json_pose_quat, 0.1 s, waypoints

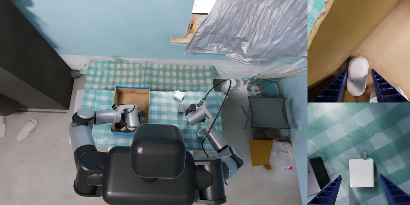R 365 -281 35, 31 -14 -94, -44 -90 -1, 74. L 287 219 26, 4 40 -91, 67 -69 -27, 50. Camera 27 -12 1341, 30 1 -95, 3 -100 0
{"right": {"position": [0.365, -0.281, 0.035], "rotation": [0.035, 0.959, -0.225, 0.170], "gripper": 0.074}, "left": {"position": [0.287, 0.219, 0.026], "rotation": [0.184, -0.915, -0.348, -0.094], "gripper": 0.050}}

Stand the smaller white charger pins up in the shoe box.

{"right": {"position": [0.369, -0.285, 0.018], "rotation": [0.041, 0.958, -0.230, 0.167], "gripper": 0.069}, "left": {"rotation": [0.186, -0.916, -0.344, -0.088], "gripper": 0.052}}
